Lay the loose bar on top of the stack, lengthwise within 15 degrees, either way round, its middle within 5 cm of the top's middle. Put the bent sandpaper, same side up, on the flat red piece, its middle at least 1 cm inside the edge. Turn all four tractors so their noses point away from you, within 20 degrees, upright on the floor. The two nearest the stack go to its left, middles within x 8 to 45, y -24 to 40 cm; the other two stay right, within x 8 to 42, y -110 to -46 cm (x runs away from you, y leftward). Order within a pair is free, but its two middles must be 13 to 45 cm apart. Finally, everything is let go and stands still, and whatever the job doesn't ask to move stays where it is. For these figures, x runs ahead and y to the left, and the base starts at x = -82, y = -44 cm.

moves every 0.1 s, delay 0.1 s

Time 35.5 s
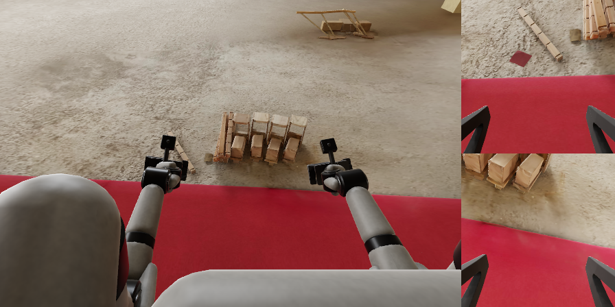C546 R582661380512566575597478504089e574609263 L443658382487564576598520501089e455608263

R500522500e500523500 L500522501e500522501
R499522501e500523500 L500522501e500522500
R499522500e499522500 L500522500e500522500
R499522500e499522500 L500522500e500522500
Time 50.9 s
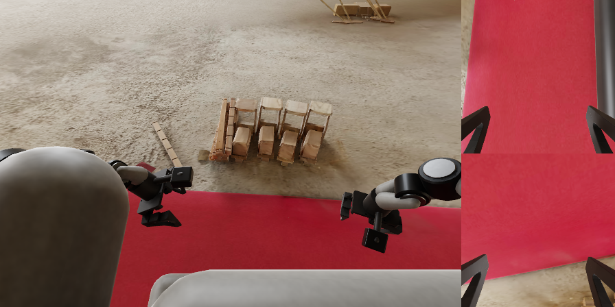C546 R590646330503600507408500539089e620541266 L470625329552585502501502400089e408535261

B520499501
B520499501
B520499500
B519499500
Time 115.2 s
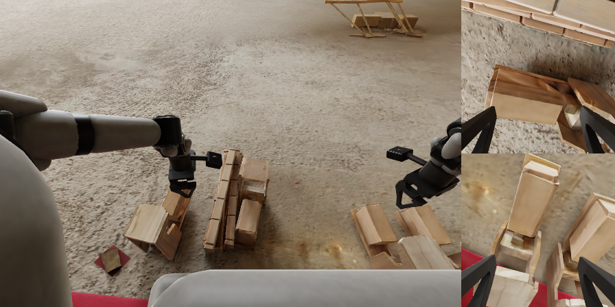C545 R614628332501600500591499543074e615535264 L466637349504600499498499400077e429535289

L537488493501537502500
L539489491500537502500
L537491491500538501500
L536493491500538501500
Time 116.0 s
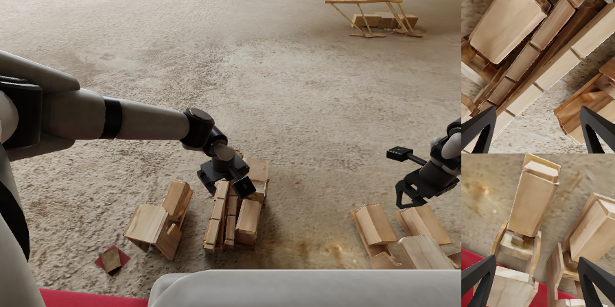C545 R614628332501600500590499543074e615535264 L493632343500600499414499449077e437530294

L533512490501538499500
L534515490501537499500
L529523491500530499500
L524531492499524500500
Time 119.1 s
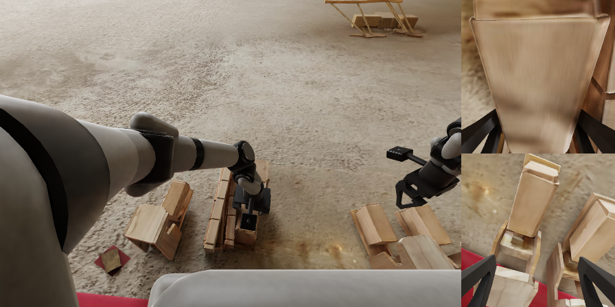C545 R614628332501600500590499543074e615535264 L512664343499600501402499518064e464555303

L504502498500500499475
L503502498500500499475
L504502498
L504502498
L503502498
L503502498
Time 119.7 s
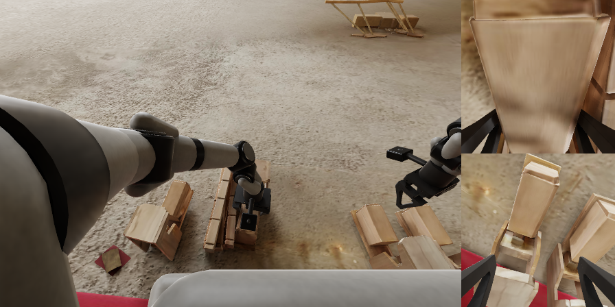C545 R614628332501600500590499543074e615535264 L512664343499600501402499519064e464555303

L502502499
L502502499
L502502498
L502502498
L503496498
L504491498
L507470496
L507451500
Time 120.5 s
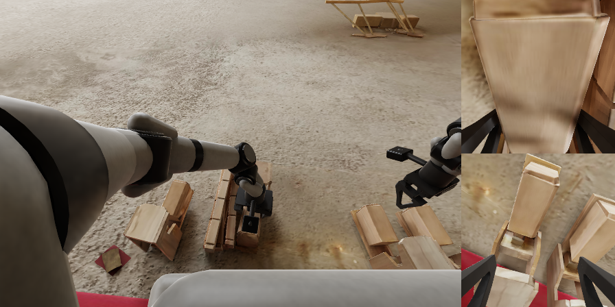C545 R614628332501600500590499543074e615535264 L515662338501600497402502519064e462552303

L509433506503495501490
L509428507504491502490
L510434496503485502490
L509440492503478501490
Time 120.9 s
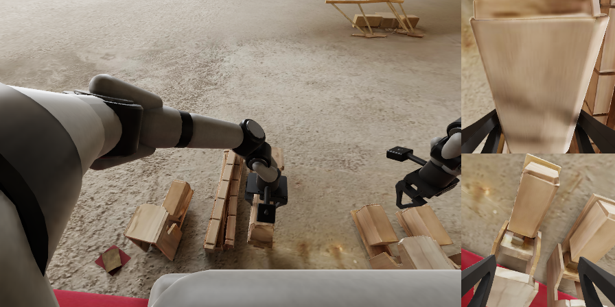C545 R614628332501600500591499543074e615535264 L521639336501600499401502511064e455541303

L502450492503472501490
L496457494503468502490
L486465499503464502490
L481468501502463501490e478485488
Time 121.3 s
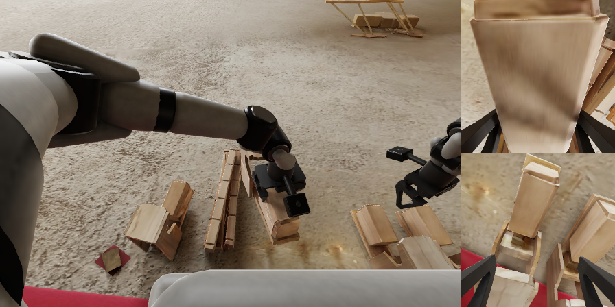C545 R614628332501600500591499543074e615535264 L523620329501600501407501464064e446529299

L471473507502462501490e477489487
L466475511501461500490
L461480514501462501490
L459480518502464501490
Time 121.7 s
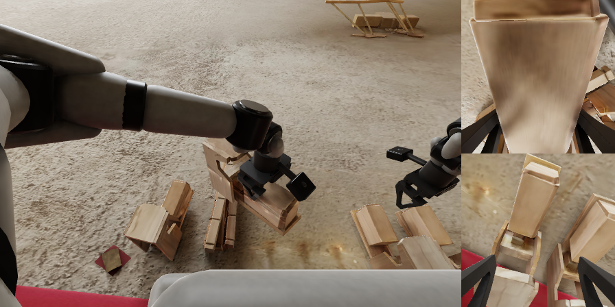C545 R614628332501600500590499543074e615535264 L511613330499600499439499420064e438526295

L456482520502466500490
L454483520501466500490
L450488519500467500490
L450489518500468500490
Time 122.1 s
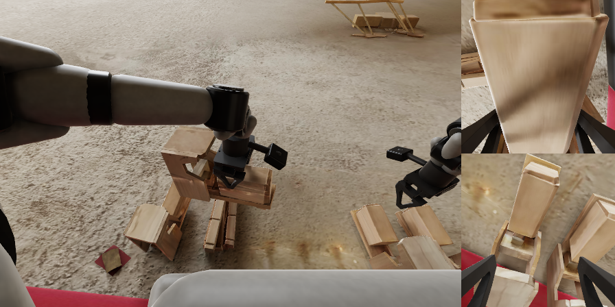C545 R614628332501600500590499543074e615535264 L494607336499600499483499402064e431525290

L448490518501469501490
L446491518501469501490
L443492517501470501490
L440494516501470501490
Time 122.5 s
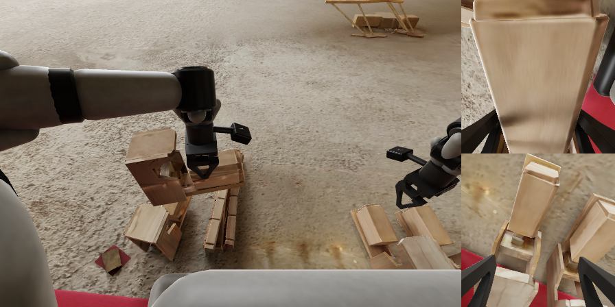C545 R614628332501600500590499543074e615535264 L477605341499600498520498402064e425526285

L440496513501471501490
L439497512502472501490
L438499509502473500490
L436501507501474500490
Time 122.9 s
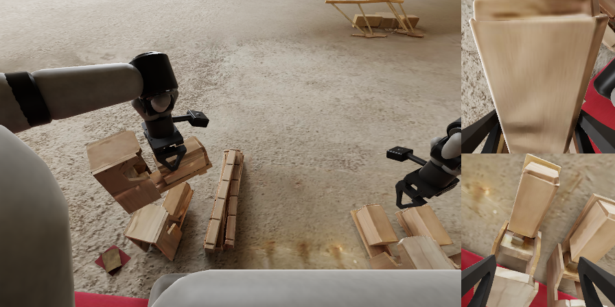C545 R614628332501600500590499543074e615535264 L452605346500600499559499419064e418529279

L434505502500475501490
L433506499501476501490
L433509496501478501490e489498484
L432512493501480501490e491495485
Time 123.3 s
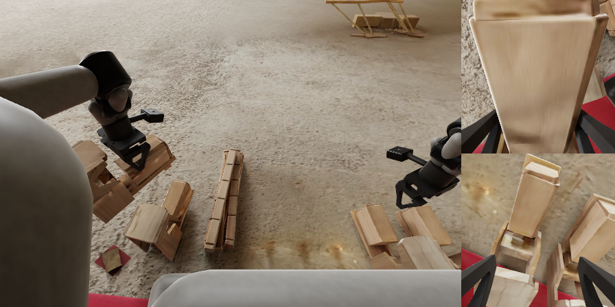C545 R614628332501600500591499543074e615535264 L427610345500600498582499443064e413532273

L434515492502483500490
L436515491502484500490
L438522488501485501490
L438527485501487501490
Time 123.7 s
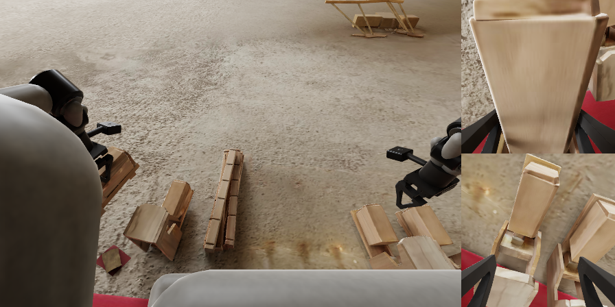C545 R614628332501600500590499543074e615535264 L402619339500600498593499462064e410534269

L444535485501489500490
L448539486501490500490
L460549491501493501490
L472557495502496500490
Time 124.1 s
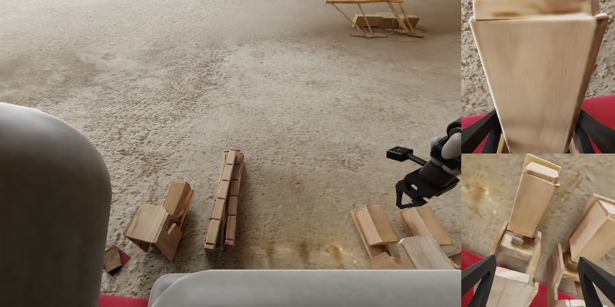C545 R614628332501600500590499543074e615535264 L383635333499600498597501474064e410541268

L489555500
L496548502
L498529506
L497514508
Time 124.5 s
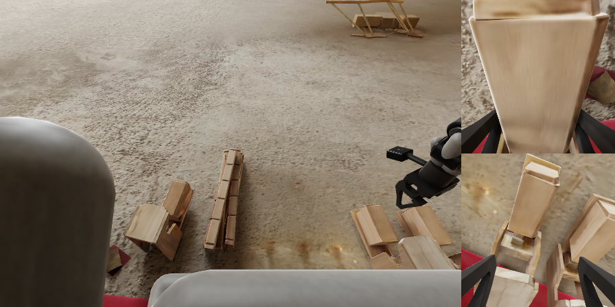C545 R614628332501600500591499543074e615535264 L379659329500600497597500476064e414556273

L496504508
L496500509
L495499507
L495499507
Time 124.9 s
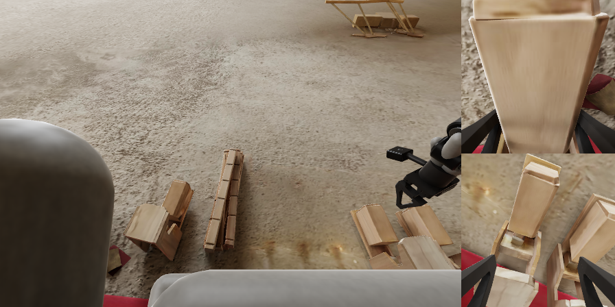C545 R614628332501600500590499543074e615535264 L379662330500600498597500476064e416560275

L495497506
L496494507
L496494507
L496494507
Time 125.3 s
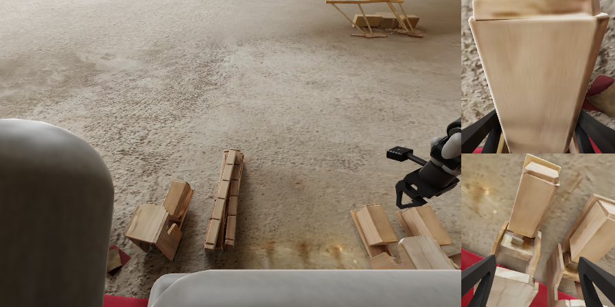C545 R614628332501600500590499543074e615535264 L379663330500600498597499476064e417560275

L495493506
L495493506
L496494505
L496494505
L496495504
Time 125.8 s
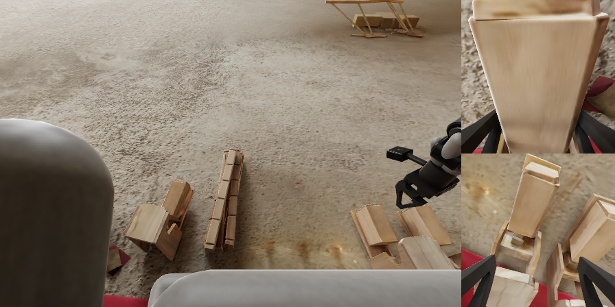C545 R614628332501600500590499543074e615535264 L379663331500600499597500476064e417560275

L497497502
hold
hold
L501502499
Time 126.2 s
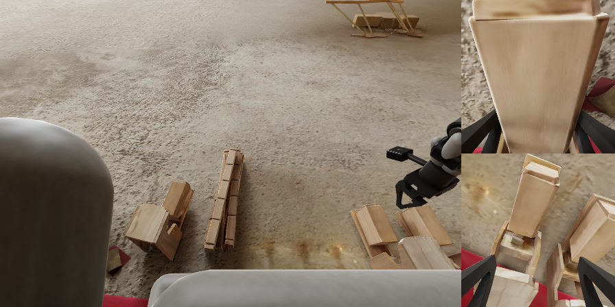C545 R614628332501600500590499543074e615535264 L378662332499600500597500476064e417560276

L500502499
L500507499
L501511500
L502510500499500500522
L505507500499500499522
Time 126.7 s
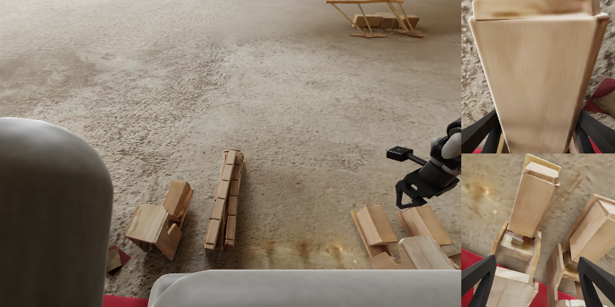C545 R614628332501600500590499543074e615535264 L377663332499600499597501477065e418560276

L505505501500501499519
L505506498
L506508496
L506509495
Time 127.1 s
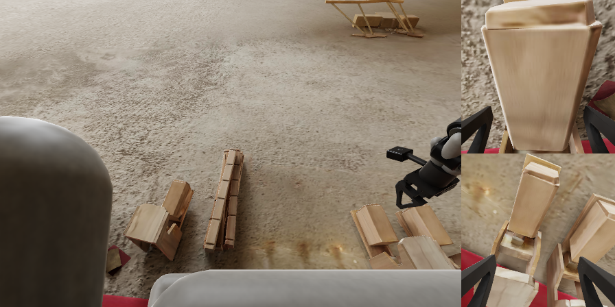C545 R614628332501600500590499543074e615535264 L376662333499600500597501477084e418561277

L505507497
L503503497
L502498497
L501482499
L496469497
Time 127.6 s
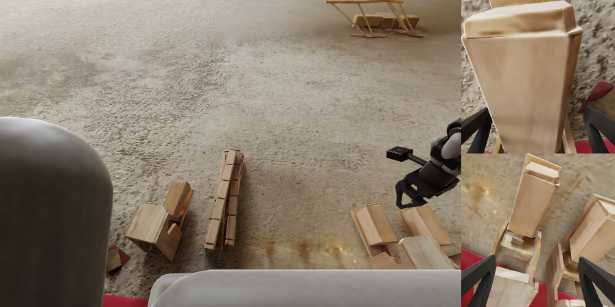C545 R614628332501600500591499543074e615535264 L379662333501600500597499475084e417559276

L494462501500507502491
L494460507501514502491
L497455508500515501494
L495449507500513501500
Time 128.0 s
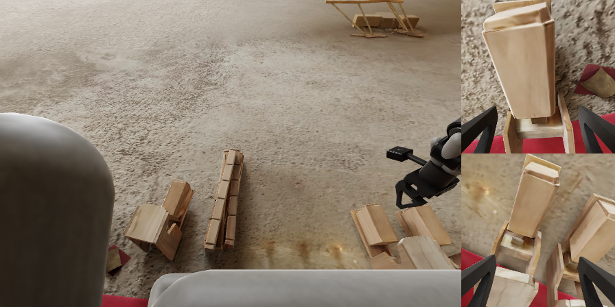C545 R614628332501600500590499543074e615535264 L380649333501600499593499464075e412549271

L494458506501509501500
L493470504501506502500
L497488501500503501500
L500498499
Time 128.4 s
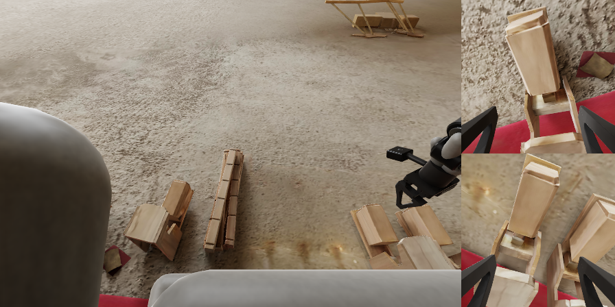C545 R614628332501600500590499543074e615535264 L378634336499600500588500453075e409539268

hold
hold
hold
hold
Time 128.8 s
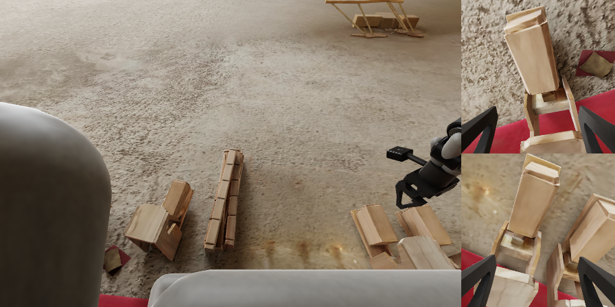C545 R614628332501600500590499543074e615535264 L378634335500600499588500453075e409539268

hold
hold
hold
hold
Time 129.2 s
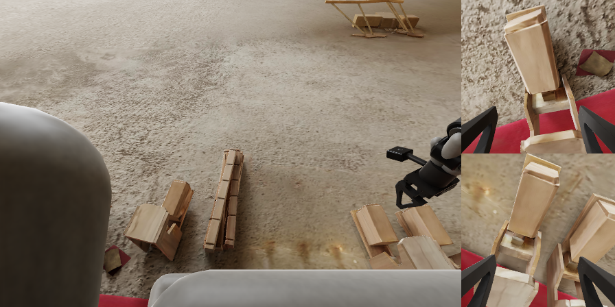C545 R614628332501600500590499543074e615535264 L378634335499600499588500452075e409539268

hold
hold
hold
hold
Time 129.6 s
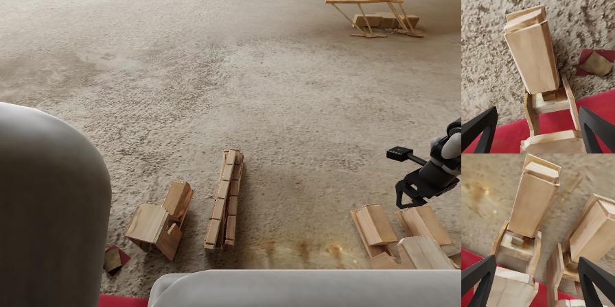C545 R614628332501600500590499543074e615535264 L378634335499600499588500452075e409539268

done
